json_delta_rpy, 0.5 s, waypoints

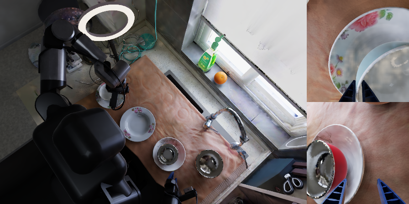R 201 -313 70, 56 37 -74, -18 -82 -54, 40. L 247 243 80, -10 11 -99, -70 69 15, 7. Camera 167 -181 1129, 19 23 -96, 78 -63 0

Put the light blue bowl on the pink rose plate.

{"left": {"position": {"x": -2.0, "y": -1.1, "z": -10.2}, "rotation": {"roll": 0.0, "pitch": 0.0, "yaw": -0.1}, "grip": 0.00}}
